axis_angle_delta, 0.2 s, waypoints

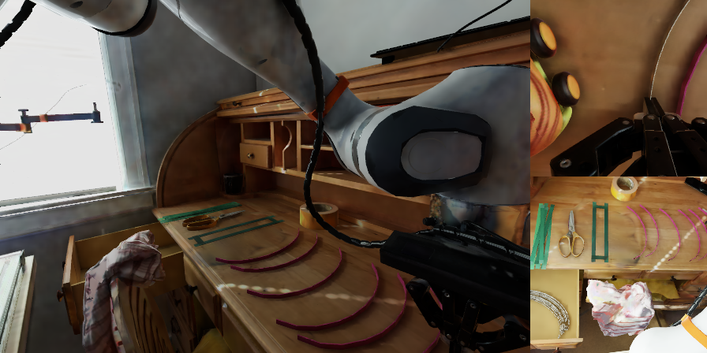R 550 -486 13, 0 0 -100, 0 100 0, 1. Camera 195 -562 316, 60 77 -20, 79 -62 -4

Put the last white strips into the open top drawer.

position: -0.1 0.0 2.1; rotation: 0.84 -0.43 0.34 0.4; gripper: 0.0
